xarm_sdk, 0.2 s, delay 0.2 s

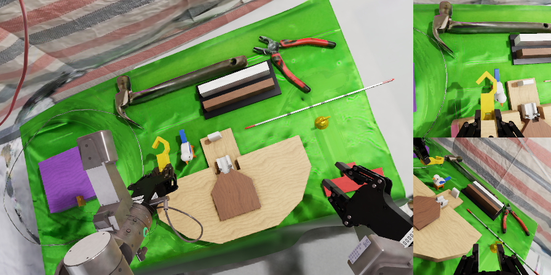R 273 -188 142, 81 38 -45, 56 -74 38, 27. L 378 99 96, 51 -17 -85, -8 -99 15, 19. Camera 278 -105 713, 21 16 -96, -29 -93 -22
right.set_servo_cartesian([273.0, -187.8, 141.5, 140.1, -53.9, 71.1])
right.set_gripper_position(329)
left.set_servo_cartesian([377.8, 99.0, 96.2, 170.0, -30.8, 0.6])
left.set_gripper_position(235)

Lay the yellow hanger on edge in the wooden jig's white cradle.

right.set_servo_cartesian([279.5, -152.8, 150.9, 124.2, -37.6, 107.9])
right.set_gripper_position(310)
left.set_servo_cartesian([327.1, 47.6, 144.6, 147.1, -29.7, 6.7])
left.set_gripper_position(0)
